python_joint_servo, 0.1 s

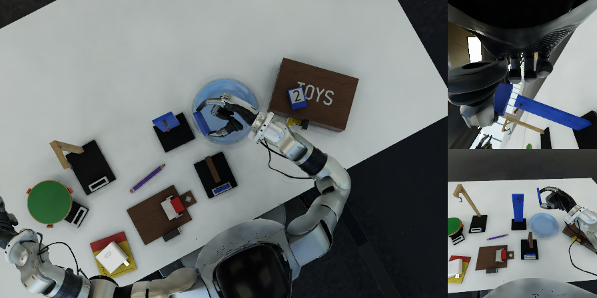R joints -21 -43 19 -15 28 14 9, 322 -43 232, -4 100 -3, -99 -4 -10, 52, tips -10 -59 139, -11 -125 136, 5 -76 88, 19 -80 86, 30 -85 75. L joints -31 75 19 30 -72 62 27, 344 444 286, 97 -22 -6, 16 85 -51, 24, tips -2 78 134, -4 115 134, 7 79 84, 22 81 85, 36 82 77. Camera 183 -22 1339, 6 -3 -100, -40 -92 0
right.servo_j([-0.362, -0.752, 0.336, -0.269, 0.495, 0.242, 0.163])
right.gripper.move(0.052)
right.move_thumb(-0.010, -0.059, 0.139)
right.move_index(-0.011, -0.125, 0.136)
right.move_middle(0.005, -0.076, 0.088)
right.move_ring(0.019, -0.080, 0.086)
right.move_little(0.030, -0.085, 0.075)
left.servo_j([-0.534, 1.301, 0.329, 0.523, -1.253, 1.088, 0.475])
left.gripper.move(0.024)
left.move_thumb(-0.002, 0.078, 0.134)
left.move_index(-0.004, 0.115, 0.134)
left.move_middle(0.007, 0.079, 0.084)
left.move_ring(0.022, 0.081, 0.085)
left.move_little(0.036, 0.082, 0.077)

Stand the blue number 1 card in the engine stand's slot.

right.servo_j([-0.436, -0.802, 0.358, -0.236, 0.475, 0.308, 0.217])
right.gripper.move(0.007)
left.servo_j([-0.630, 1.335, 0.207, 0.508, -1.170, 1.040, 0.393])
left.gripper.move(0.028)
